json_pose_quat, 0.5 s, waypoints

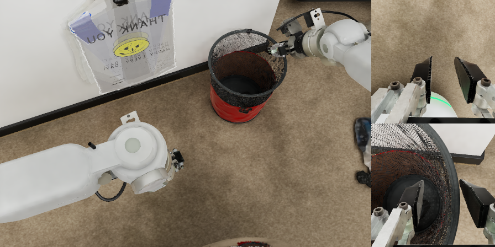R 652 -443 248, 56 18 -81, 18 -98 -10, 44. L 333 -20 383, 11 -17 -98, 13 -97 19, 29. Camera 105 15 1215, 37 -12 -92, -30 -95 0
{"right": {"position": [0.652, -0.443, 0.248], "rotation": [0.074, -0.948, -0.070, -0.300], "gripper": 0.044}, "left": {"position": [0.333, -0.020, 0.383], "rotation": [0.092, 0.992, 0.068, 0.049], "gripper": 0.029}}

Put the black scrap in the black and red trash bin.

{"right": {"position": [0.637, -0.444, 0.262], "rotation": [0.074, -0.951, -0.073, -0.293], "gripper": 0.045}, "left": {"rotation": [0.092, 0.992, 0.067, 0.049], "gripper": 0.031}}
